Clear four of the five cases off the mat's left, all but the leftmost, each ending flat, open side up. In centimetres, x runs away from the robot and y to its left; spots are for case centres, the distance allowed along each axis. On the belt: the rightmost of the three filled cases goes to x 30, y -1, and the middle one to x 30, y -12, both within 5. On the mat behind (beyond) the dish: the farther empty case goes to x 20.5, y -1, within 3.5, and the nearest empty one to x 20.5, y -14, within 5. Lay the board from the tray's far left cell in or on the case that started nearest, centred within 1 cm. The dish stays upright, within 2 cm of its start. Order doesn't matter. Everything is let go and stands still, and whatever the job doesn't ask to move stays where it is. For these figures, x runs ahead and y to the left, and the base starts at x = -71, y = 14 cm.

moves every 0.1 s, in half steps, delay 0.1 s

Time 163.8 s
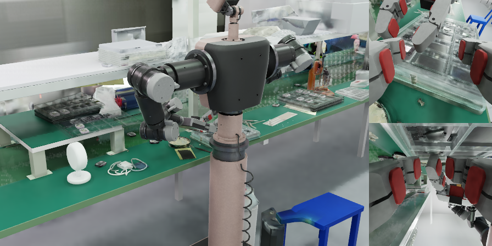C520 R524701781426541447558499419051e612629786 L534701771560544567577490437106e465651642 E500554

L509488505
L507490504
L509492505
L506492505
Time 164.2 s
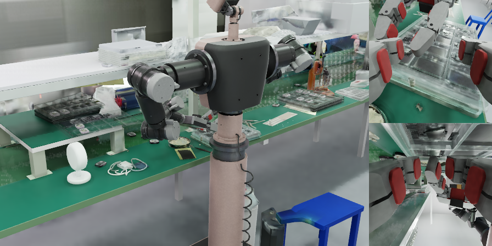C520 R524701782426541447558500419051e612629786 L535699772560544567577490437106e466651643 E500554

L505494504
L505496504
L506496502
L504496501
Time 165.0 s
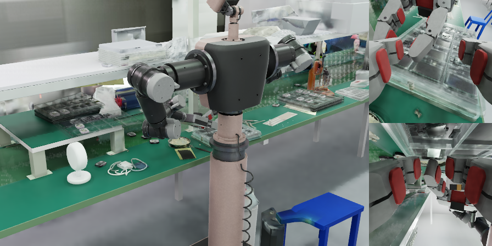C520 R524701782426541447558500419051e612629786 L537697773560544567577490437106e467650644 E500554

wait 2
R502498501 L502500501
R503500503 L504498501
R505500504 L504496501
R505500504 L503498503
L502496501
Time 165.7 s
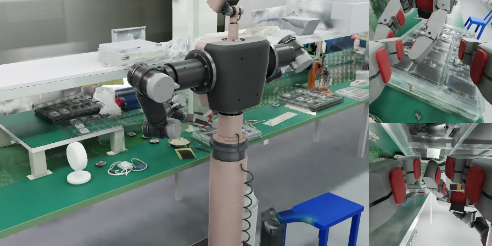C520 R524701782426541447558500419051e612628787 L537696773560544567577491437106e467650644 E500554

L502496501
hold
hold
hold
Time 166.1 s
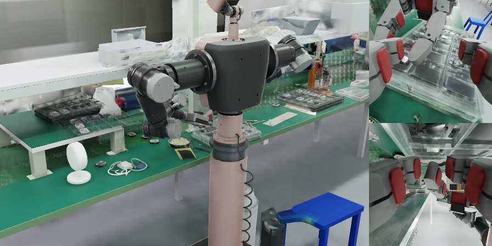C520 R524701782426541447558500419051e612627787 L538696773560543567577490437106e467649644 E500554

hold
R500490500501500498500 L480500486
R500480500503500497500 L462500471
R494480498504500495476 L454496467498498499500
R490490497504500493476 L451498465
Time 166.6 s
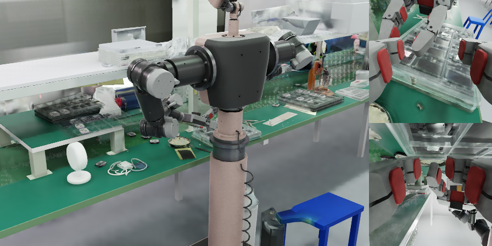C520 R525699782427544448558500418028e612626785 L532696769560543567577490437106e463648640 E500554

R484498492504500493488 L451498465
R480506489506502492492e509544451 L451498468e472494461
R486514486505502497506e501518467 L457502470500498500500e478492464
R490514487 L464500475
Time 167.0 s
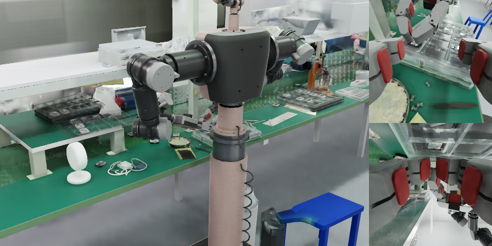C520 R522701780429549450558500418014e612628780 L522695762560543568578490438106e457646633 E500554

R485510490 L483500486
R482504488 L495500496
R480500486
R481498485
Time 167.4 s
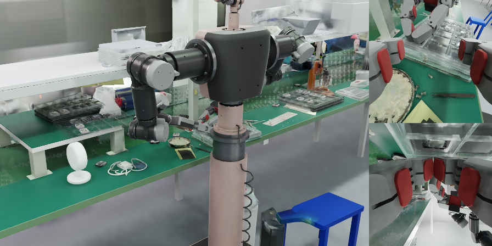C520 R518702778429549450557500418012e610629778 L520695760560543568578490438106e455646630 E500554

R483500486
R483500489
R486498491
R491498492 Le511502499
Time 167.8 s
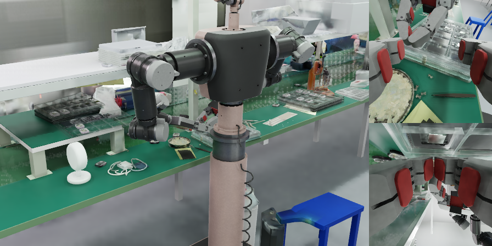C520 R515702776428549450557500418013e610631775 L520695760560543568578490438106e455647631 E500554

R494500495 Le511502499
R497500497
R504492501
R509484505
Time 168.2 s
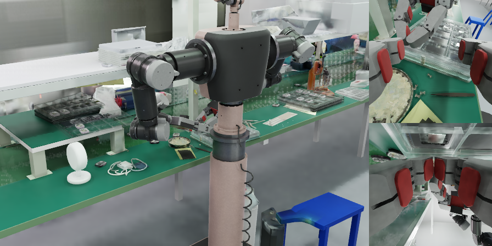C520 R514702776429549450557500418013e610632775 L520696760560543567577490438106e456647631 E500554

R520480511498500499529
R526480516498500499529
R526490519500500500519
R524500517500500500510
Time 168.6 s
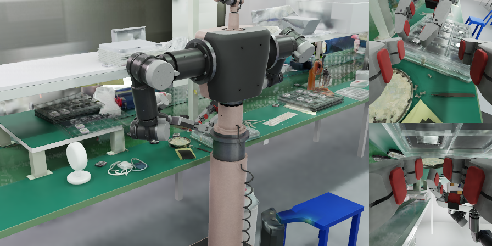C520 R520699778429549450558499418050e612631776 L520695760560543567578489438106e456647631 E500554

R515502510
R503500505500502500505
hold
hold
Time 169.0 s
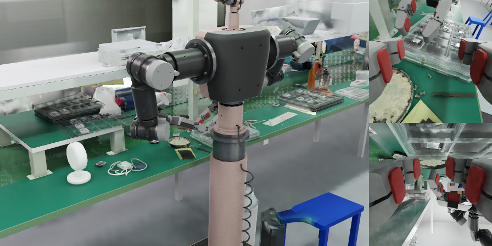C520 R521699780429549450557500418049e613630778 L520695760560543567578489438106e456647630 E500554

hold
hold
hold
hold
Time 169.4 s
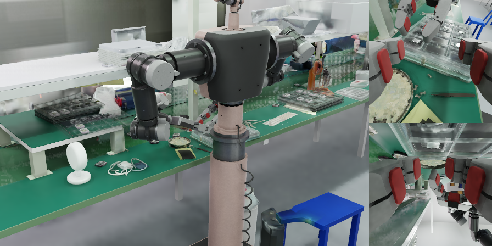C520 R521699780429549450557500418048e613630777 L520695760560543567578489438106e456647630 E500554

hold
hold
hold
hold
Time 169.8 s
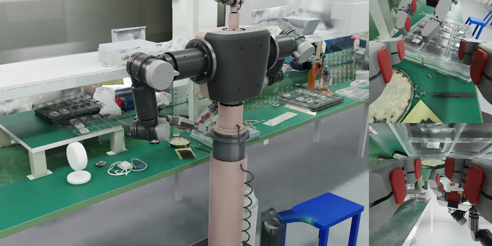C520 R521699780429549450557500418049e613630777 L520695760560543567578489438106e456647630 E500554

R501500498500500500505
hold
hold
R500500500500500500505
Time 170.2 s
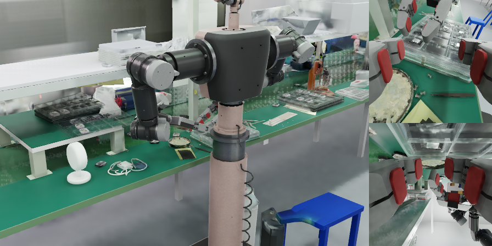C520 R521699780429549450557499418053e613630777 L520695760560543567578489438106e456647630 E500554

hold
hold
hold
R500498500500500500506
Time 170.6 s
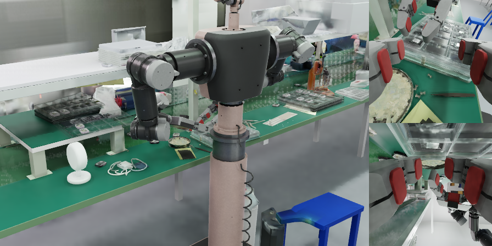C520 R521699780429549450557499418054e613630777 L520695760560543567578489438106e456647630 E500554

hold
hold
R500500500500500500505
hold
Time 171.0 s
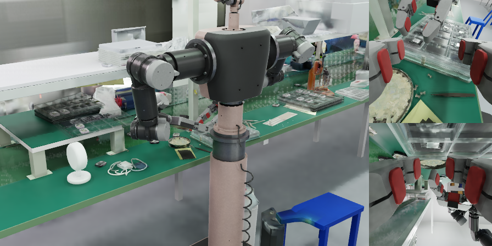C520 R521699780429549450557499418053e613630777 L520695760560543567578489438106e456647630 E500554

hold
hold
R500500500500498500505
hold
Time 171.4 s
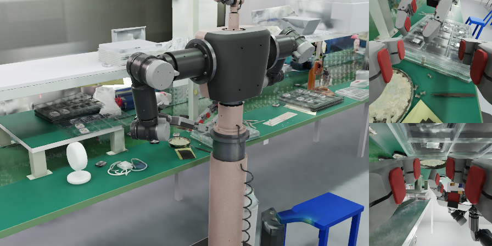C520 R522700779429549449558499418050e613630777 L520695760560543567578489438106e456647630 E500554

hold
R500500500500500500506
hold
hold
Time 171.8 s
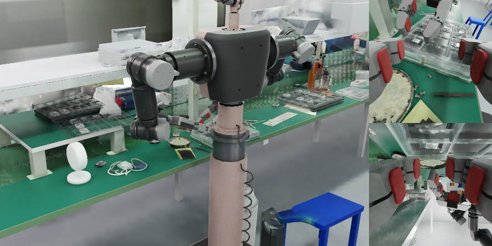C520 R522699780429549450558499418049e613629778 L520695760560543567578489438106e456647630 E500554

hold
R500500500500500500506
hold
hold
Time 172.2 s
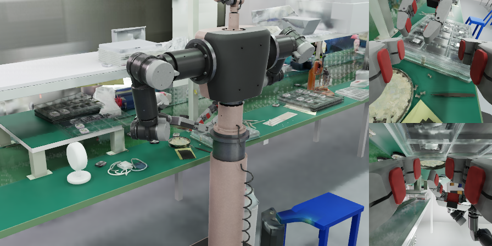C520 R522700779429549450558499418048e613629778 L520695760560543567578489438106e456647630 E500554

hold
hold
hold
hold
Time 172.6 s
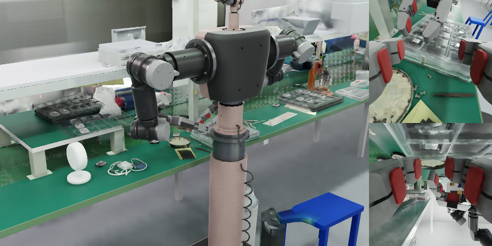C520 R522700779429549450558499418047e613629778 L520695760560543567578489438106e456647630 E500554

R500498500500500500505
hold
hold
hold
